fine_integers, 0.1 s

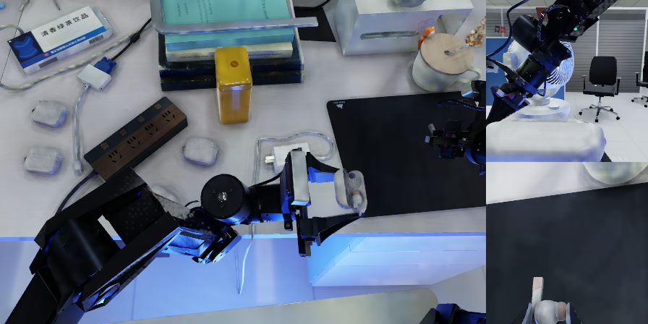R 330 -404 81, 64 12 -76, -5 -98 -19, 24. L 217 -200 136, -9 -96 26, -100 10 1, 59. Camera 21 -2 688, 43 -7 -90, -11 -99 3
33039,-40427,8081,-27975,1604,-10052,2352,21712,-20027,13582,9605,-10438,12327,5923

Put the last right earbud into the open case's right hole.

33238,-35164,11819,-26418,5376,-7393,1681,21719,-20030,13569,9617,-10417,12324,1921
